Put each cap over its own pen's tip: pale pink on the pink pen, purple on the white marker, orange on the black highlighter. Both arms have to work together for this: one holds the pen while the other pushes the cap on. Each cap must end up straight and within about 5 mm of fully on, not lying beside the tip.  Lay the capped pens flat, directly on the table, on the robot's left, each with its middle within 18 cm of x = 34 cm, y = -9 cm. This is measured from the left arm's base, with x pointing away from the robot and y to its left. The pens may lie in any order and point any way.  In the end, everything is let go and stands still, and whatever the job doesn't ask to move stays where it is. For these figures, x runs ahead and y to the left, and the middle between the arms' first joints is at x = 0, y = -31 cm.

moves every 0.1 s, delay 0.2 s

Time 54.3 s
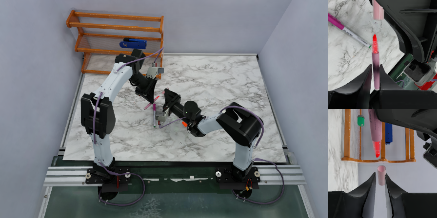C561 R499697385427499568501400500012 L485698369557582493565450442011

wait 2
L501497500
L501496499
R497500497500499500490 L501496499
R495500495 L500496500
R494500493500498500490 L500496500
R494500493 L500496500
R494500494500498500490 L500497500
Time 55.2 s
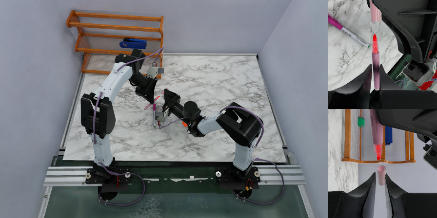C561 R497697383426499567501400500012 L485697368557582492564450442011

R494500493 L500498500
R494500494 L500498501
R495500495 L501498502
R497499497 L500498502
L500498502
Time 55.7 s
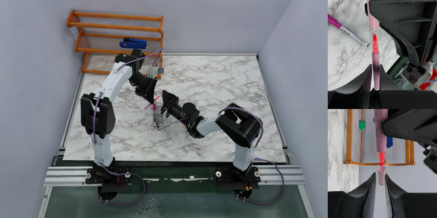C561 R496698381425500566500400500012 L485697368557582492564449443011

L500499502
L500499502
L500499502
hold
hold
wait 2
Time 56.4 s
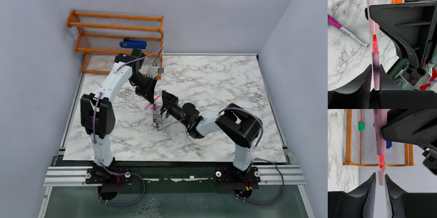C561 R496697381425499566501400499012 L486697368557582492564449442011

hold
R496501495
R491501490
R483501482500497500490 L501500503501500499490
R477501476500495500490 L503499506503500499490
R473501471500490500490 L508496515507501496490
R466500465500485500490 L513493524512502493490
R470501469500485499490 L514492526513503493490
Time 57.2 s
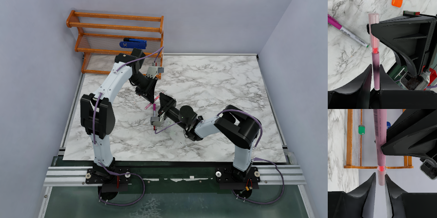C561 R491697377424499566501400499012 L486696368557582493565450443011

R461500458501479499490 L520488534518503490490
R452500446501473499490 L525484543522504487490
R452501444501472499490 L527485544522504487490
R454501446501473499490 L526485543522504487490
R454502447501473499490 L527485544522504486490
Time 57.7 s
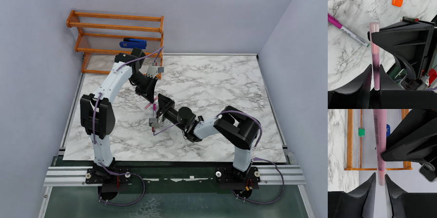C561 R491696376425498566502400499012 L486696368557582493565450443011

R454503447500473498490 L527487544522504486490
R454503447500473498490 L527487544522504486490
R454503447500473498490 L527486544522504486490
R454503447500473498490 L527487544522504486490
R464504459500478498490 L521491535518503489490
R472504469500483498490 L517494528514503491490
R477504476500486498490 L514497523511502493490
R477504476500487498490 L513497523511502493490
R482504481500489498490 L511499518509502494490
R486505486500492498490 L509500515507502495490
R489505489499493498490 L507501512505501496490
R492505492499495498490 L506502510504501497490
R494505493499496498490 L505502508503501497490
R496505496499497498490 L504503506502501498490
R498505498 L502503505
R500505500499499498490 L501504503501501499490
R501505502499500498490 L500505501500501499490
R502505502 L500505501
R502505502 L500505501
R501505502 L501505501
R501505502 L501505501
R501505502 L501504501
R501504501 L501503500
R501503501 L501502500
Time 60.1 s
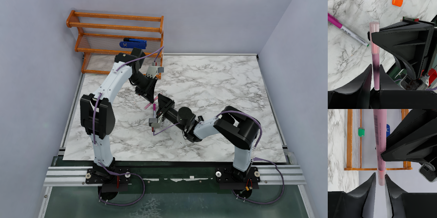C561 R491697376425499566502400500012 L486696368557582493565450443011

R500502500
hold
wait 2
R500501499500499500540
R499501499500499500540
R500501499500500500535
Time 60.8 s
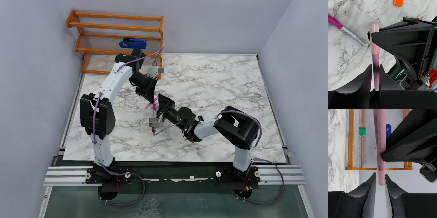C561 R491697376425499566501400500015 L486696368557582493565451442011

R502501501 L499500495496499500490
R502501501 L499500494496499501490
R502501501 L499500494496499501490
R502501501 L499501495496499501490
R506501498 L498501496497499501490
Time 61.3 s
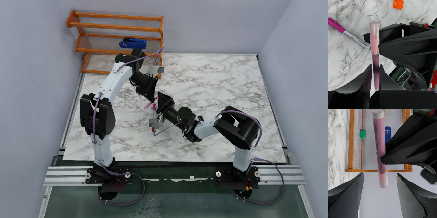C561 R490697376423499564501400500050 L486696369557582494563451440011

R509501495 L499501497
R518502489498501500500
R525499484497502501500
R530494485490504502500
R529492487484506504500
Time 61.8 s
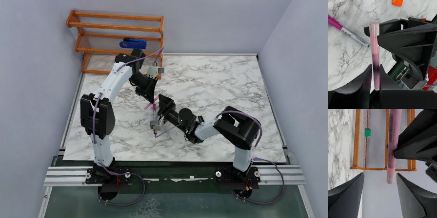C561 R495701372424505564497400504050 L486696368557582493564450441011

R529498492475509503500
R529511495469510502500
R531526496463512499500 L497505500501499502490
R531533495460514498500 L494509499503500503490
R532532497460517498500 L488516498505500506490
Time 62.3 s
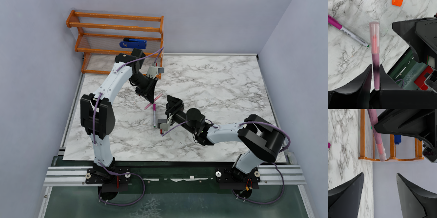C561 R504698368428519567503405530050 L486697368557582492564450442011

R531525497461518500500 L483519498510500508490
R532523496462520501500 L477520500515500511490
R534523494462521501500 L474522502519501513490
R534523492462523500500 L472525505522501514490
R534521491463524501500 L471529507522502515490
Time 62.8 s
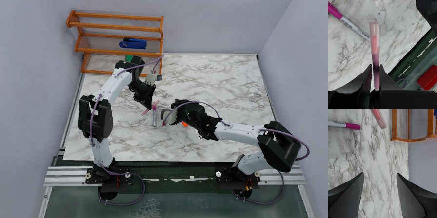C561 R513705368440545566511423563050 L480706363550586494569456442011

R533519489464525501500 L470530509523502516490
R533520488465526501500 L471529511524503516490
R533522487465527500500 L473528512523503516490
R532524486465527499500 L474527512523503515490
R531525484465528499500 L479525515521503513490
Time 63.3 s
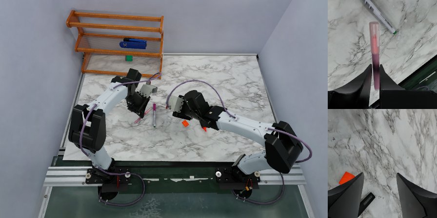C561 R523709367458568560534451580050 L470719358535593507574477437011

R531523483466529499500 L482524516519503511490
R530521482467530499500 L488519518516503509490
R530520482468531499500 L492516519514503507490
R530518481469532498500 L495511518512503505490
R530517480469532498500 L497510516510502504490
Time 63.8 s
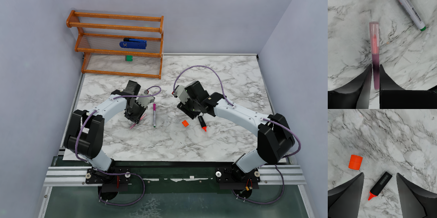C561 R535716365478589541565482574050 L464730357526595518575492434011

R529516480470533497500 L498508513508502503490
R529515480470533496500 L498508511507502503490
R527514480472533495500 L497507510506502503490
R526512479473532494500 L497507509505502504490
R521508480478526495500 L497506508504502504490
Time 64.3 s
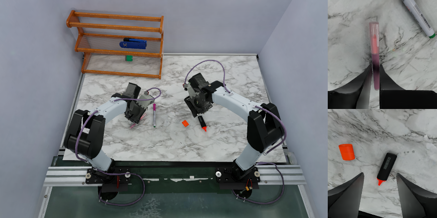C561 R544721363492598520587497549050 L464732359526594522575495434011

R517505481481521496500 L497506508504502504490
R510501483487513497500 L497505507504502504490
R505499486490508498500 L497504507504502504490
R503498489493504499500 L496504506504502504490
R502498491494502499500 L496504506504502504490
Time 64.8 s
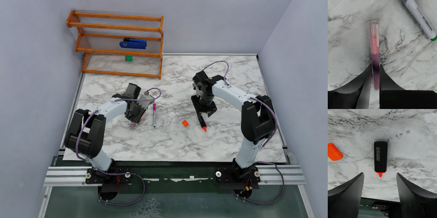C561 R550724360499600505596500527050 L464732360526594523575496434011

R502499492495502499500 L497504505503502504490
R502499492495502499500 L498502504502502503490
R502499493496501499500 L499501503
R502500495497501499500 L499499502
R501500497
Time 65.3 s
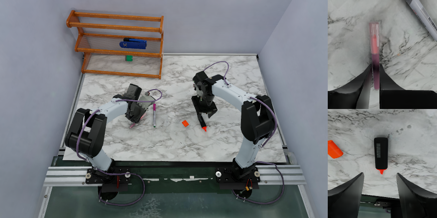C561 R550723359499600501597500526050 L463734361523594525573500432011

hold
hold
hold
hold
R500504501 L500499500500499499540
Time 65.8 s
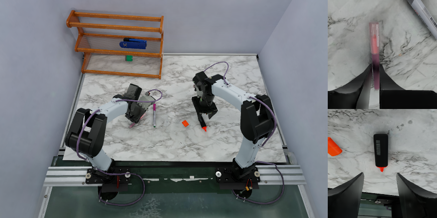C561 R550723358500600500597500525050 L463734361523594525573501432011

R500509501 L501499500500499499540
R501519500 L501499500500499499535
R501528499
R502533498 L500496500
R501532500 L500492499
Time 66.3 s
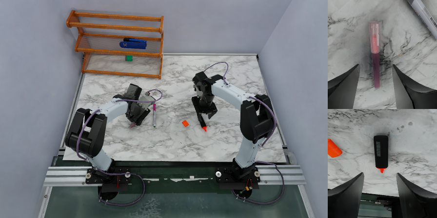C561 R550726358500600500597500525050 L463734361523594525573501432049

R500525502 L500483498499499499500
R500519503 L501473496499498499500
R500514502 L509466496496491498500
R501511500 L517465495493484497500
R501509499 L529474492487472496500
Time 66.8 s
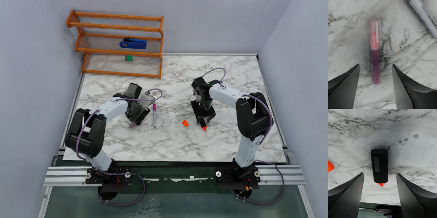C561 R550734358500600499597500525050 L463729361522594524574500432049

R502508497 L538484488482464497500
R502507497 L543494485478456498500
R502507496 L543498485476451500500
R502507496 L543497486478448502500
R502506496 L544494488480446504500
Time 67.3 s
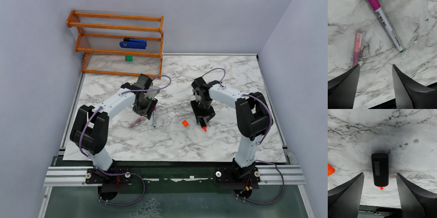C561 R550734359500600500597500525050 L479722361521596517592487463049

R501503499 L544494488482445506500
L543494488483445507500
L539495488485446509500
L536496489486448510500
L525497490489457510500
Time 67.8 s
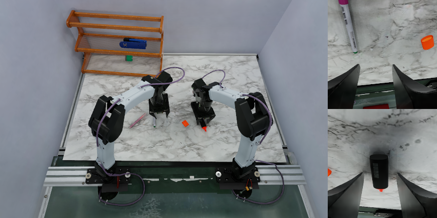C561 R550736358500600500597500525050 L501719359511599506596487526049

L516499490491465510500
L503500491494476509500
L496501493496485508500
L493502495497491507500
L493502496498495506500
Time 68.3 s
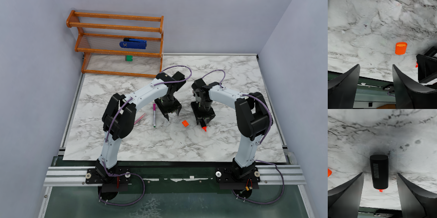C561 R550736358500600500597500525050 L509718358506600501583495555049

L494502497499497505500
L494502497499498505500
L495502497499498504500
L497502497499499503500
L498501498
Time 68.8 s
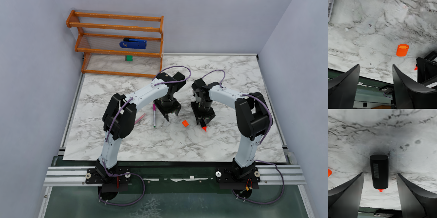C561 R550736358500600500597500525050 L508718357502600500581499559049

hold
hold
hold
hold
R500500499499500500460 L502500501
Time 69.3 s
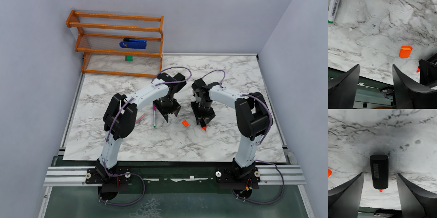C561 R550736358500600500597500525050 L507718356500600499580500559049

R500500500500500500460 L503500501
R500500500500500500461 L504501501
R500500500500500500475 L504501500
R500499500500500500475 L505502499
R500498500500500500475 L507501499
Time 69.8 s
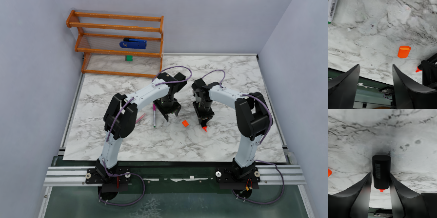C561 R550736358500600500597500525026 L508718357500600500581500559049

R500489500 L508502499
R500480500 L509502499
R498464499503503502490 L509503499
R495450500507507504490 L510503499
R490437498514513509490 L511503499
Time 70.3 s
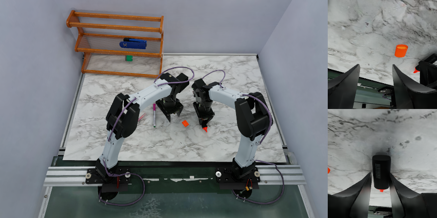C561 R551735357501600497597499525026 L511719357500600500581500559049

R486430495518519512490 L512503499
R483430491520524516490 L513503499
R482435486518526518490 L514503500
R480442481515527520490 L515504499
R478444481513526522490 L514504499
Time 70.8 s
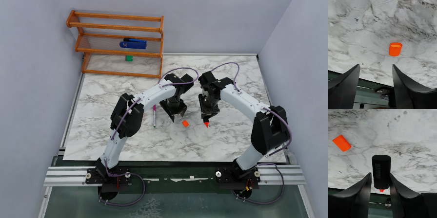C561 R549712356491598519599508506026 L516720357501600500581499559049

R478443482512526525490 L513504498
R478442483512526527490 L512504499
R479442483511525530490 L511503499
R478441483510523531490 L510503499
R478441485508522533490 L509503499
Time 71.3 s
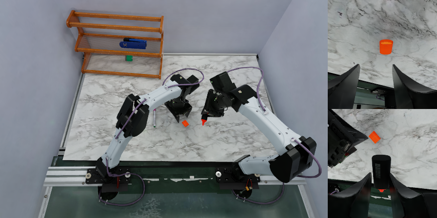C561 R543689348473586543590538479026 L522722357501600500581499559049

R477439487507520534490 L508503499
R477438488506519536490 L507503499
R476433489507518538490 L506503498
R476431490507516539490 L505502498
R477429491507514540490 L504501498
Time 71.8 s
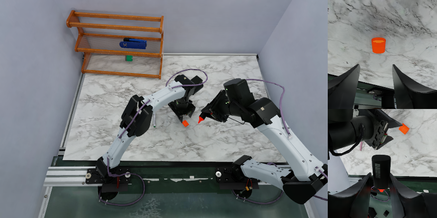C561 R539674342460574554568564464026 L526723357501600500581499559049

R481438496506512534490 L503501499
R484447498506509529490 L502501499
R487460502505506521490
R491468504506504515490
R494474505506503511490
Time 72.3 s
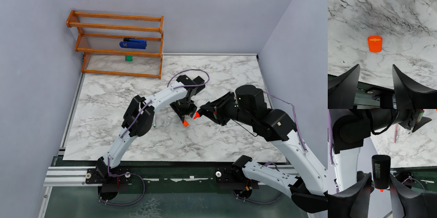C561 R534660338446558561540581458026 L527723357501600500581499559049

R494476505507502508490
R495477504507502508490
R495477504507501507490
R496479504507501506490
R497483503506501505490
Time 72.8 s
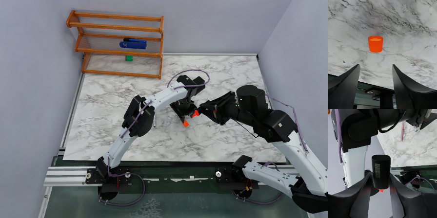C561 R533658338445555563536583458026 L527723357500600500581500559049

R498487502504500503490
R499491501502500502490
R500495501
hold
R500503500
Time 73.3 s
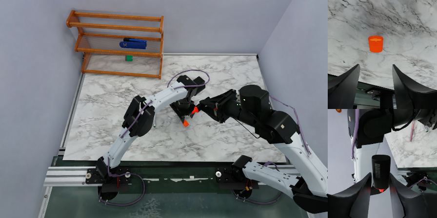C561 R532653339443549566531587462026 L527723357500600500581500559049

R500503500
R500503500
R500503500
R501503500
R501502499
R501502499
R500502499
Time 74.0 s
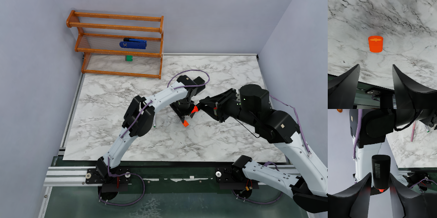C561 R532653339443550566531587462026 L527723357500600500581500559049

R501502499
R500502499 L499505500
R500502499 L499509500500501500500
L499517500
L498522500500502500500
L499523501
L500516502
L502514503501502498500
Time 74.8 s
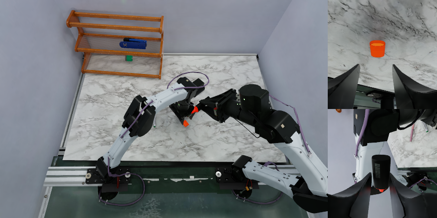C561 R532653339443550565532587461026 L526728356499600498581502559049

L501514502501502498500
L500515502
L500514501
L500512502
L500513501
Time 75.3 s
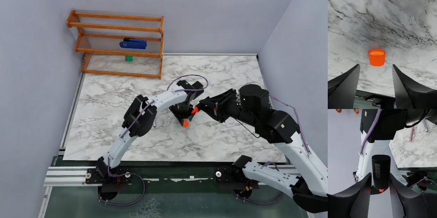C561 R532653339443550565532587461026 L527732357500600499581501559049

L499513500
L499511501
L499509500
L498507500
L498506500
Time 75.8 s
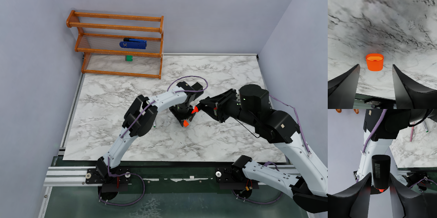C561 R532653339443550565532587461026 L527734357501600500581500559049

L498506500
L498506500
L498505499
L498503500
hold
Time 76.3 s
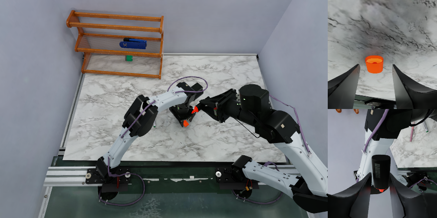C561 R532653339443550565532587461026 L527735357500600500581500558049

hold
hold
hold
L500500499500500500460
L500500499500500500460
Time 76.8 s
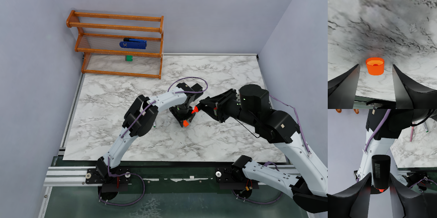C561 R532653339443550565532587461026 L527735357501600500582500557049

L500500499500500500461
L500499500500500500476
L500500500500500500476
L500500500500500500476
hold
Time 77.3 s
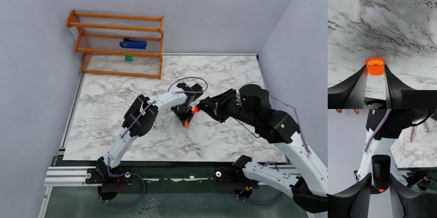C561 R532653339443550565532587461026 L527736357501600500582500557024

hold
L500498500
L500497500
L499488499
L499479499
L498469499500499496490
L498459501501498492490
L498458501502496484490
L495456502504494478490
R498503503501499501490 L496460505505494472490
R497505505501498503490 L502463510507494468490
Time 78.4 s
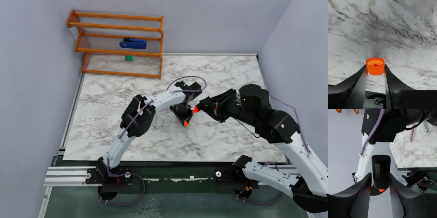C561 R532653339443550565532587461026 L524730354506600497581497559024

R492510512501494506490 L508467513509495466490
R487510516503491510490 L510468513510496465490
R481511521505486513490 L511466513511497464490
R474512523508482515490 L512462514512498463490
R470511526510479517490 L512460515513499463490
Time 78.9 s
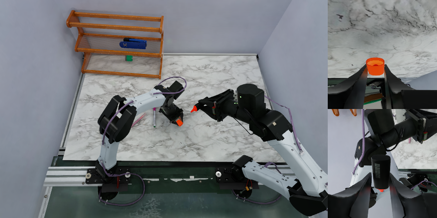C561 R532662345441550563528586458026 L518726353534594502571473565024

R469509527512477518490 L511458515514500463490
R469506526514476518490 L510457514515502463490
R470502526516476518490 L508456513515503463490
R470502525517476518490 L507454512517504463490
R472503525518476517490 L506452511518505464490
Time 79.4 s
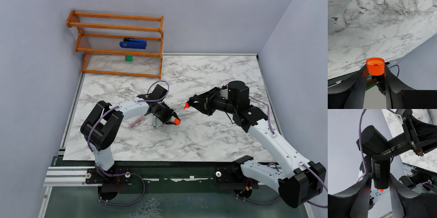C561 R524675357423539550520590461026 L515722354563577510556446563024

R473504525519477517490 L505450510520507464490
R474505525520477516490 L504448510522509464490
R475506524520476516490 L501447509524510465490
R476506524520476515490 L499447506526512466490
R476501527521476515490 L496449504528514468490
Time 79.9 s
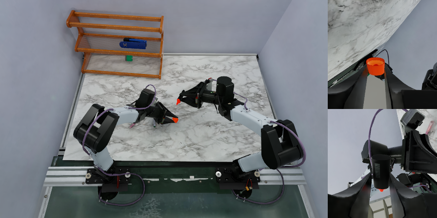C561 R515688369408522533513595472026 L513716355585550516536422552024

R477498529523476514490 L494452501529515469490
R479498523522478512490 L491456500530517472490
R482501518520479510490 L489457497532518474490
R487500506516483508490 L490459500531517479490
R490498500513486506490 L490462502529516482490
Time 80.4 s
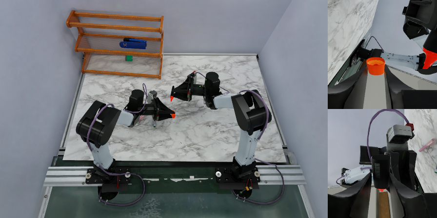C561 R506697382401506513505599490026 L510707358597518513514405527024

R494494492509490504490 L494469504523512488490
R496491491507493503490 L497473508518508491490
R497491493505495502490 L498479505512505494490
R497492495503496501490 L499483504509504496490
R496494496502497501490 L499487503506503497490
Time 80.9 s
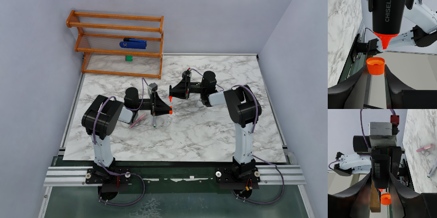C561 R505698382400501504501600499026 L508700359600503504503400506024

R496494497502498501490 L499488504505502497490
R496494497 L499489505505501497490
R496494497 L499489505505501497490
R496495498 L499490504505500498490
R497495498 L500492502503500499490
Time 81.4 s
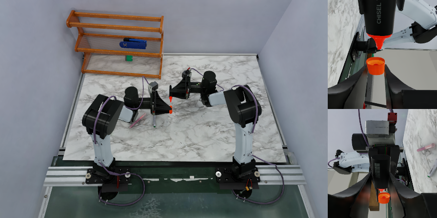C561 R505698382400500503500600500026 L508699359600501502501400503024

R497495498 L500496501
R497495499 L500497500
R498496500 L500497500
R499497500 L500498500
L500498500
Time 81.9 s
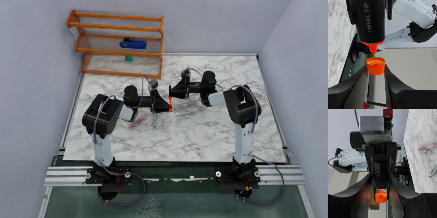C561 R504697381400500502500600501026 L508698360600500502500400501024

hold
hold
hold
hold
hold
hold
